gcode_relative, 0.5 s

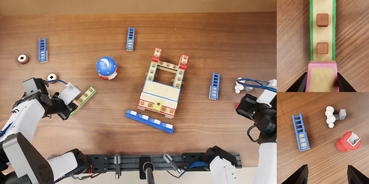R 201 -363 194, 51 -28 -82, -47 -88 1, 48. L 241 308 38, 25 -23 -94, -67 -75 0, 30. Camera 61 29 780, 30 -1 -95, -2 -100 0

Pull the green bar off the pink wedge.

T1 G91 G1 X0.0 Y0.0 Z0.0 A0.0 B0.0 C0.0 S47.0
T2 G91 G1 X0.0 Y-0.6 Z24.9 A-0.1 B0.4 C-0.1 S0.0
